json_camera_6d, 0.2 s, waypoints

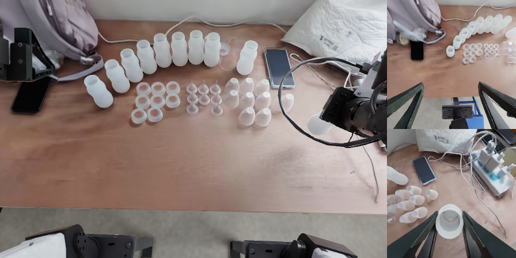R 319 -42 474, 25 -17 95, 89 43 -16, 43. L -277 -97 337, 3 -3 100, 100 1 -3, 98. Camera 564, -1 -43 -90
{"right": {"position": [0.319, -0.042, 0.474], "rotation": [0.384, -0.886, -0.260, 0.888, 0.432, -0.159], "gripper": 0.043}, "left": {"position": [-0.277, -0.097, 0.337], "rotation": [0.009, -0.999, -0.031, 0.999, 0.010, -0.032], "gripper": 0.098}}

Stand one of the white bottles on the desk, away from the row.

{"right": {"position": [0.336, -0.008, 0.474], "rotation": [0.387, -0.893, -0.231, 0.885, 0.430, -0.179], "gripper": 0.018}, "left": {"position": [-0.277, -0.097, 0.337], "rotation": [0.009, -0.999, -0.032, 0.999, 0.010, -0.032], "gripper": 0.098}}
